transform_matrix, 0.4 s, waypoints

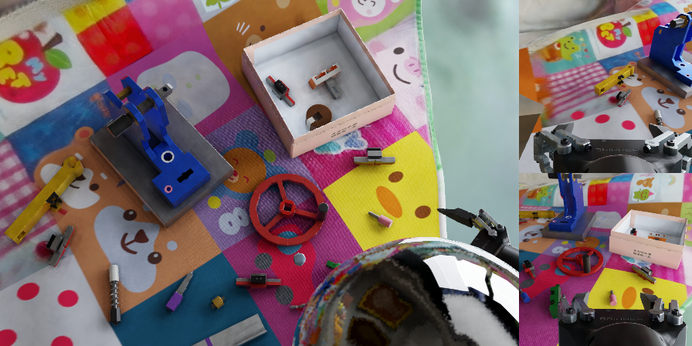R 239 -272 95, 75 38 -54, 45 -89 1, 73. L 300 340 134, 79 -19 -58, -24 -97 -1, 103. Camera 33 93 1113, 35 -15 -92, -40 -92 0
right matrix: 0.475 0.452 0.755 0.239 0.246 -0.892 0.379 -0.272 0.845 0.006 -0.535 0.095; gripper: 0.073
left matrix: 0.561 -0.242 0.792 0.300 -0.151 -0.970 -0.189 0.340 0.814 -0.014 -0.581 0.134; gripper: 0.103

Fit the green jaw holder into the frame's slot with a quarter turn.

right matrix: 0.410 0.573 0.710 0.191 0.311 -0.820 0.481 -0.226 0.857 0.024 -0.514 0.051; gripper: 0.049
